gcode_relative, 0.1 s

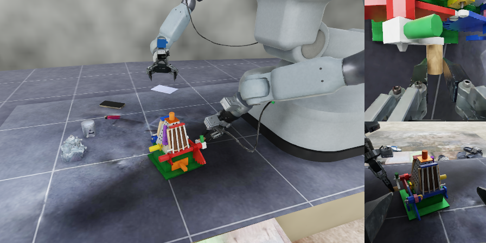R 417 -199 263, 18 94 -30, 98 -17 7, 101. L 318 36 79, 43 -38 -82, 19 -85 50, 19. Camera 642 747 584, -28 -83 -48, -95 31 0

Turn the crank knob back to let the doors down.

T1 G91 G1 X0.0 Y0.0 Z0.0 A0.0 B0.0 C0.0 S101.4
T2 G91 G1 X-0.5 Y0.0 Z0.0 A-0.1 B0.2 C0.0 S0.0
